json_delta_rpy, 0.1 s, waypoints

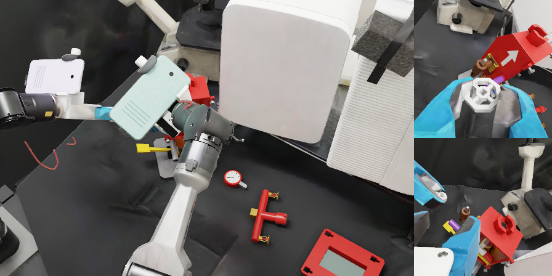R 353 4 335, 42 74 -53, 89 -20 42, 58. L 344 110 254, 79 -15 -60, 14 -90 42, 36. Camera -191 -482 1119, 53 34 -78, 54 -84 0

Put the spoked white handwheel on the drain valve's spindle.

{"right": {"position": {"x": 15.6, "y": 5.4, "z": -12.0}, "rotation": {"roll": -6.5, "pitch": -6.1, "yaw": 4.6}}, "left": {"position": {"x": 22.2, "y": 2.5, "z": -2.0}, "rotation": {"roll": 14.9, "pitch": -8.0, "yaw": -4.4}, "grip": 0.00}}
